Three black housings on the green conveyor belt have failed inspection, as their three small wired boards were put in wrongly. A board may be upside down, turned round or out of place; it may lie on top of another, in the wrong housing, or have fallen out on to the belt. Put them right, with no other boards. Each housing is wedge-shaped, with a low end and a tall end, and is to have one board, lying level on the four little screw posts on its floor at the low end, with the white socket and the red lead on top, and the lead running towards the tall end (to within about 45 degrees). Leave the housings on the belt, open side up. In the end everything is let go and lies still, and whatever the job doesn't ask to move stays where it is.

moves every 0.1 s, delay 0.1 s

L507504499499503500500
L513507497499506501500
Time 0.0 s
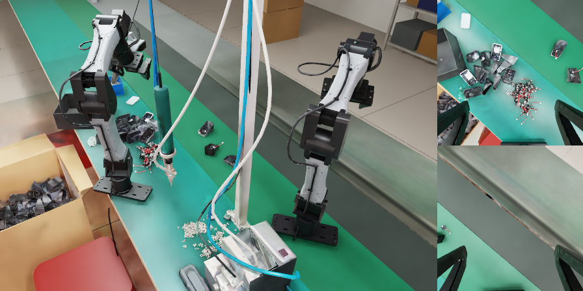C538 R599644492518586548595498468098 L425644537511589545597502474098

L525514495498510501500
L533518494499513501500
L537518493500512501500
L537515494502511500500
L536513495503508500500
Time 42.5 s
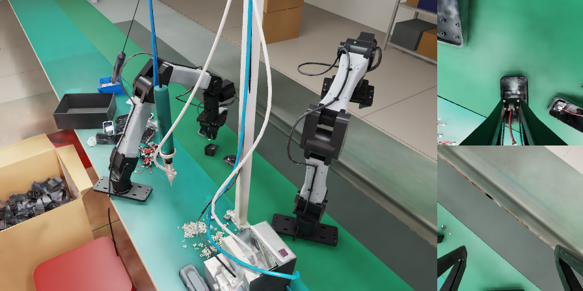C538 R599644492518586548595498468098 L494709533501600501593500464019

L501509498
L498510498
L497511498
L497510497500500501500
L497509498
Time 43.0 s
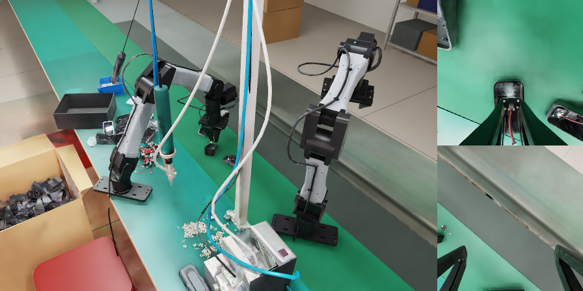C538 R599644492518586548595498468098 L496712532501600501594499465019

L497509498
L496507499
L495505499
L495503498
L494502498
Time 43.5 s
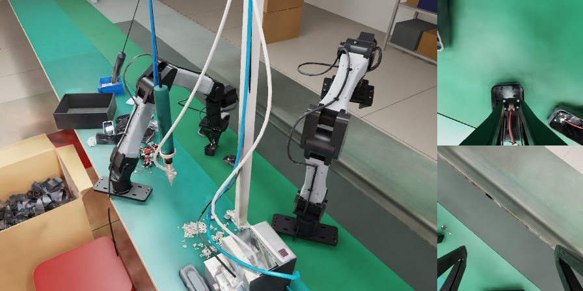C538 R599644492518586548595498468098 L496714532502600501593499464019

L495501499
L497499500
L499497501
L499497501
L499497501
L499497501
L499497501
L500497501
L500497501
L500497501
L500497501
L500499501
L500502502
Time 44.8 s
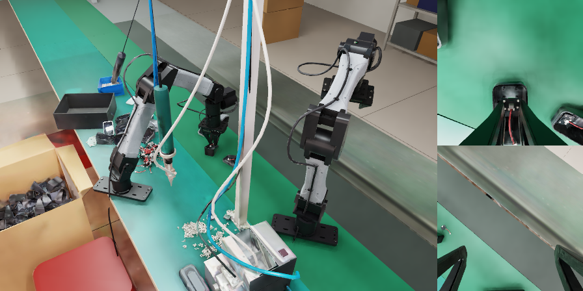C538 R599644492518586548595498468098 L495716532500600501593500464019

L499505503
L500507503
L500507503
L500507503
L500509503
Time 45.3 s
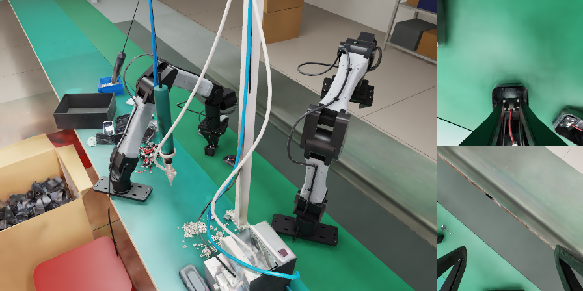C538 R599644492518586548595498468098 L495717532501600501593500464019

L499509503
L499508503
L499507503
L499507503
L498507502
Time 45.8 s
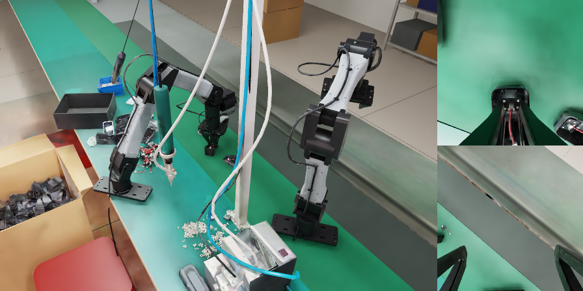C538 R599644492518586548595498468098 L495718532501600501593500464019

L498507502
L498507501
L498506500
L499506499
L499505499
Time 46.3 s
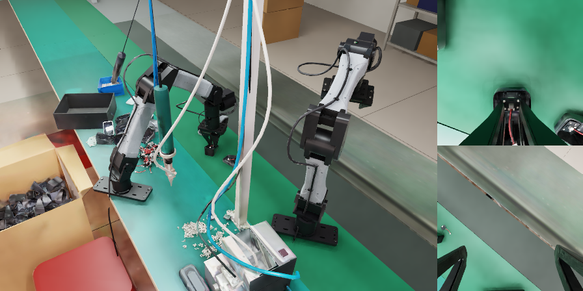C538 R599644492518586548595498468098 L495718532501600502594500465019

L499504499
hold
hold
hold
hold
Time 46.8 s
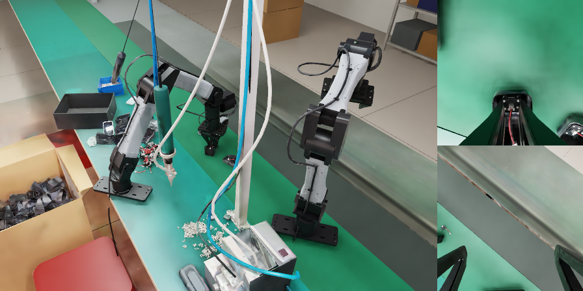C538 R599644492518586548595498468098 L495719532501600501593500464019

hold
hold
L500500500500500500504
hold
hold
hold
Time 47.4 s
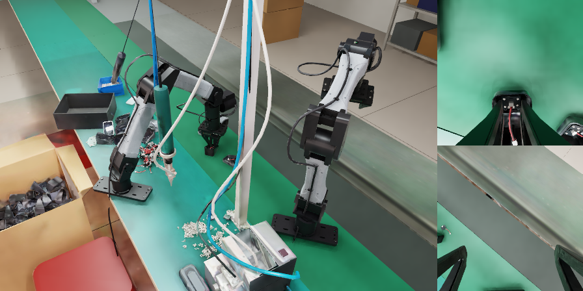C538 R599644492518586548595498468098 L495719532501600501593500464022

hold
hold
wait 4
R496504502498496498460 L500498500
R492507503496492496460 L500497500
R486512505493486493460 L501496501
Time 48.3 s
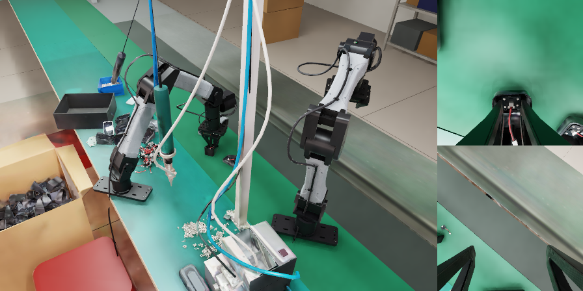C538 R598644492517586548595497470059 L495719532501600501593500464022

R483516507491481491467 L501495501
R479521509490478490477 L501493501
R477525510490477489493 L501492501
R474528513490478489500 L502490501
R473529514491479489500 L503488502
